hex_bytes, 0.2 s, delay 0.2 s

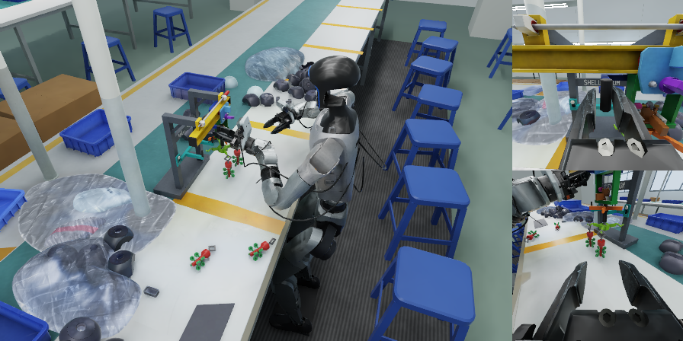R 51 764 1209, -79 19 -58, -59 1 81, 43. L -134 652 1019, -92 -26 29, 30 -1 95, 18. Camera 893, 0 63 78, 100 0 0

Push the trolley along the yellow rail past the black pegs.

80080080080080080075C8097C8800800800800C93
